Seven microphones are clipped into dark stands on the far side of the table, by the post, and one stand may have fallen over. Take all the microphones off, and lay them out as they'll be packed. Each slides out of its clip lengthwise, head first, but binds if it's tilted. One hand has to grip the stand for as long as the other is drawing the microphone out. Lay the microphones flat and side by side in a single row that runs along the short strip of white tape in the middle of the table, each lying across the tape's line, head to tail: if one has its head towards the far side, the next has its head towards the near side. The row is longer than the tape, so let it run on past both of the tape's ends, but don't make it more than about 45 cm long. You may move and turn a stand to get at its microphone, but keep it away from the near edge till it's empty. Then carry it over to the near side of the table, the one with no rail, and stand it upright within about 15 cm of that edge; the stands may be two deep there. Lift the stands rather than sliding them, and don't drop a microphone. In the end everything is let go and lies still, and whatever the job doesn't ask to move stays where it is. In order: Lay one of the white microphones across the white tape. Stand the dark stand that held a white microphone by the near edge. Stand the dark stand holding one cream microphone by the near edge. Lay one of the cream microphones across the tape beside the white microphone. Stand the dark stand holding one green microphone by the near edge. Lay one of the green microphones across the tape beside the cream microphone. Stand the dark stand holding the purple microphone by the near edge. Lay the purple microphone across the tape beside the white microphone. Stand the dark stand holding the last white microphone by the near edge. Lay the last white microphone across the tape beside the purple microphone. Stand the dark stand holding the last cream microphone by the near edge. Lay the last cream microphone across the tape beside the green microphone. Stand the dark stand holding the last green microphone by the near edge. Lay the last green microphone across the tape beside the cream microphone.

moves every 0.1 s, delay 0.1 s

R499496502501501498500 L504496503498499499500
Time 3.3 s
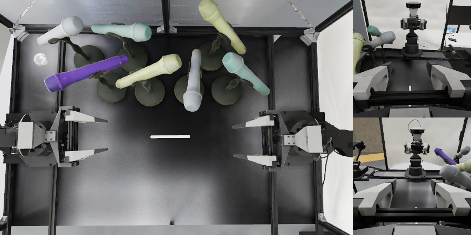C586 R540649242400497497498497600066 L456657247600498502502498400066

R498492505502502497500 L508493506497497498500
R496488507507503493500 L515498511495495500500
R495488509510503490500 L520501514494493501500
R496490510513502488500 L524508514495493502500
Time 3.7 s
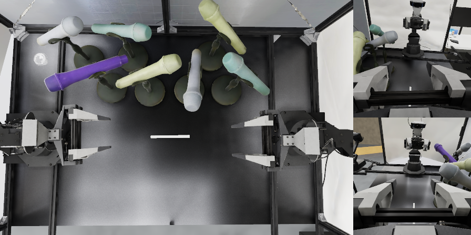C586 R539649242400506498498492600066 L459657249600499505505495400066

R496491509515500486500 L527513514496492503500
R497490508516498486500 L528516514497492503500
R498489508515497486500 L528517513498492503500
R497488510513496487500 L528517514499491502500
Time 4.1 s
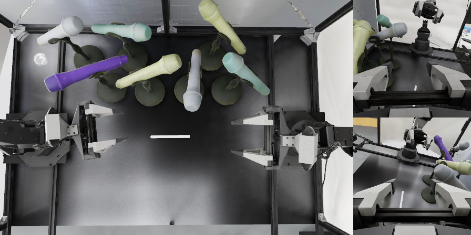C586 R538648244403524500493472596066 L468664255599505515516491402066

R496487511513495487500 L528517514500491502500
R495487515513495487500 L527518514500491502500
R495486518513494487500 L527518515500490502500
R493485523513493487500 L527517516500490502500
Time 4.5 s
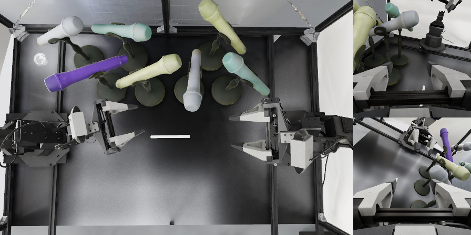C586 R536646247409542499479457588066 L477673260596510527527493404066

R493484528513492488500 L526515516500490501500
R492486530513491489500 L525515517500490501500
R491488531512491490500 L523515516500490501500
R491491530511490491500 L523513516501490500500
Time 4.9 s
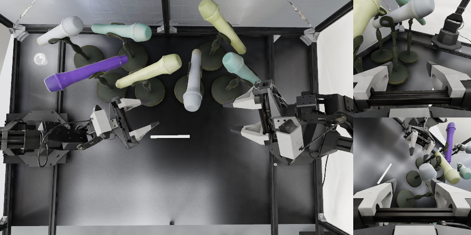C586 R534644256418557498461447575066 L486682266591515538539494408066

R492492530511489492500 L523512515501491500500
R493494530511488492500 L523511515502491499500
R494496530511488493500 L522512515502490499500
R494499530511488493500 L522512515503489498500
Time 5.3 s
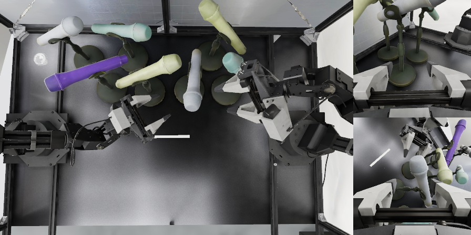C586 R531645267427568495443443559066 L493690272585517549550497414066

R493502530511487493500 L522512515502489498500
R492506526509488494500 L519511513503490498500
R491507521507491496500 L517510512503491498500
R492505516506493498500 L513506509502493497500
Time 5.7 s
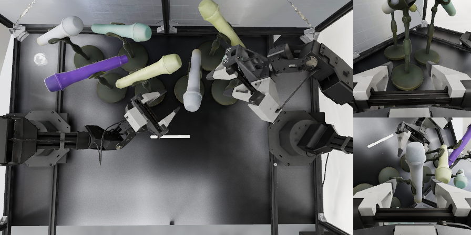C586 R529649277435576492429443541066 L500698278578516561562500421066

R493504508503496500500 L510503507502494497500
R493502504 L508500505502496498500
R494500502 L507499503501497498500
R495501500 L505497503501497497500
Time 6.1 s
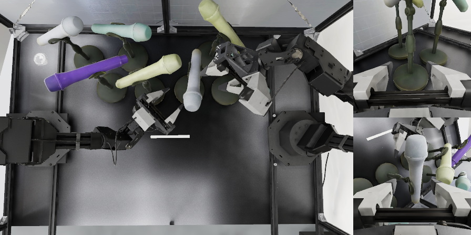C586 R526653280438578492426444536066 L502703281573514567567502426066

R495501498 L505497503501497497500
R495503497 L505496502501498498500
R495502496 L506496501501498498500
R496502495 L506494501501498497500
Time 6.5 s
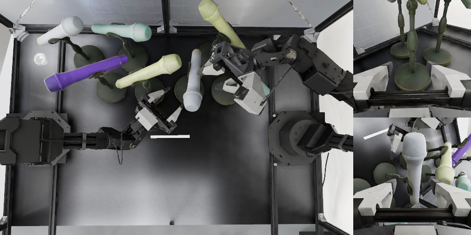C586 R524655281437577493426443536066 L503706283571514569570503428066

R498499496 L504492500501499497500
R499497496 L504490499
R500497497 L504489498
R500495496 L503490498
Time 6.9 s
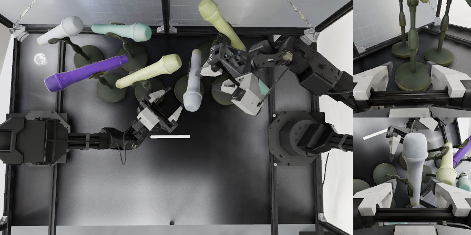C586 R523656281437577493426443536066 L504707283569514571571504430066

R500495497 L503488498
R500496497 L504489498
R501497497 L503490498
R501496498 L502491499
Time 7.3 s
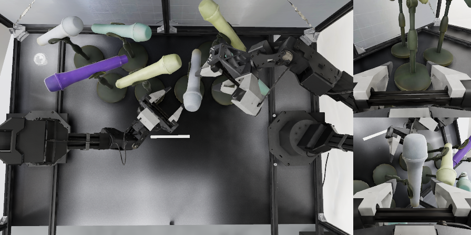C586 R523656280437577492426443536066 L504706283570513571571503429066

R501496499 L501493500
R501495499 L500496499
R500497499 L501498500
L501497500
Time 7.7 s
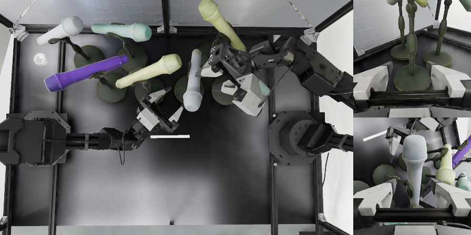C586 R523656280436577492426443536066 L504704283570512570571502429066

L500499500
hold
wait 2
R494508499500500499500 L511497510
R488518497501500498500 L522494518499500499500
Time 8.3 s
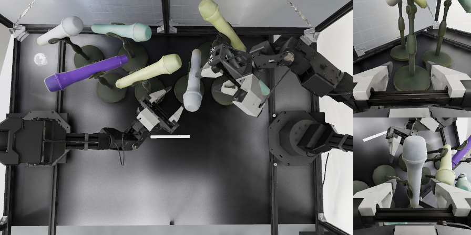C586 R523655280436576492427442536066 L505704283570512570570502429066

R489520498 L521495520
R487522498 L519504523500499500482
R485522500 L521508523500500501482
R486521500 L519510521500500502489
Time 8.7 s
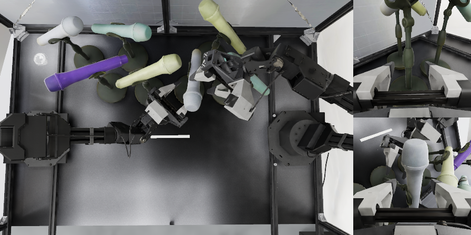C586 R519660278436577493426442534066 L513701288571510570570500429054

R488518501 L514510519
R492513501498501498490 L509509513
R494509502499501499490 L506508509
R496505502499501499460 L503508506500500502460
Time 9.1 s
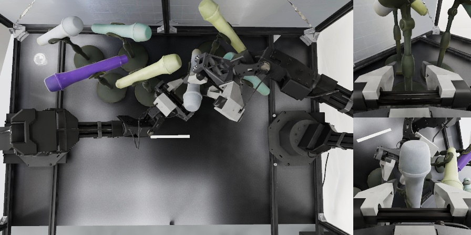C586 R515664278437577493426443535060 L518702293571511570570501429048

R497505502499501499460 L501506505500500502460
R498503502499501500460 L500505504500499501467
R498503501499501500467 L500505503500499501477
R498502501499500500467 L500506503499499501477
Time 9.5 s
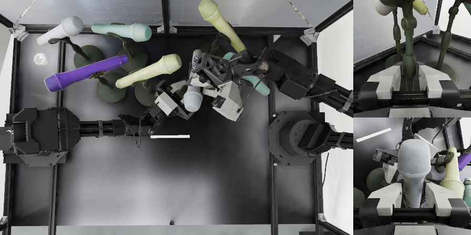C586 R515665279437577493426443535034 L518703294571511570570501429024

R498502501499501500467 L500506503500500501477
R498497497500500500490 L498508502
R499492492 L496512501500499501490
R497487483501498501490 L495511502
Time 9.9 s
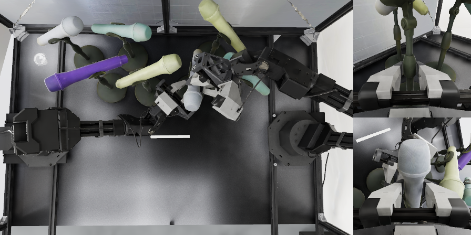C586 R515665279437577493426443536034 L518703294571510570570501429024

R494481474501497502490 L495511501
R493475466501497503490 L495511502498499503490
R491469458502496504490 L494512504498499503490
R493470456502496503490 L494511505498499503490
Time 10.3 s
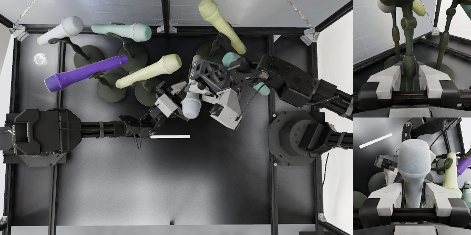C586 R513661271438578492425444535034 L519702293571509570570501428024

R496473462502498502490 L494511505499499503490
R498480476 L495510505
R498481477 L495509503
R498478473 L496509502
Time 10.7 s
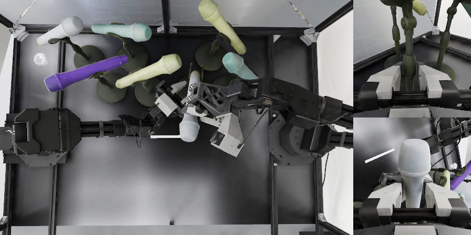C586 R512655258437577491425443533034 L519703293571510569570502428024

R498480478 L496509503
R502483476 L495501503498499502490
R507484477501501501490 L495495503497499502490
R517491474502500501490 L493484496498501502490
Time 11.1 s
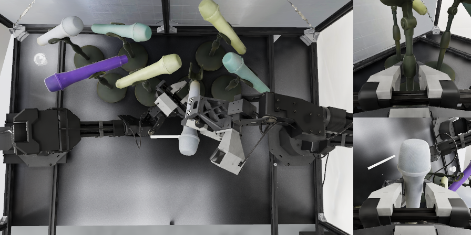C586 R511651250438578491425443533034 L518703293571511569570501428024

R526499474503498501490 L492473491500503502490
R528505481503498501490 L494469488501505502490
R530511485504497500490 L496463478502508499490
R533514487504497500490 L496458468502511496490
